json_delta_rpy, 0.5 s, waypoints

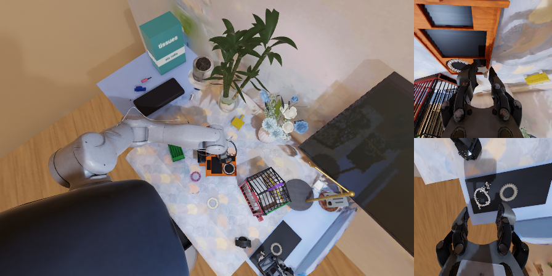R 388 -296 68, -6 34 -94, 99 17 0, 64. L 435 214 35, 24 -10 -97, 38 93 0, 23. Camera 230 -11 1020, 15 33 -93, 91 -41 0

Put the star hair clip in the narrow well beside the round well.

{"right": {"position": {"x": 0.0, "y": 0.1, "z": 0.1}, "grip": 0.52}, "left": {"position": {"x": 1.3, "y": -8.3, "z": 0.1}, "rotation": {"roll": 0.0, "pitch": -0.1, "yaw": -0.1}, "grip": 0.09}}
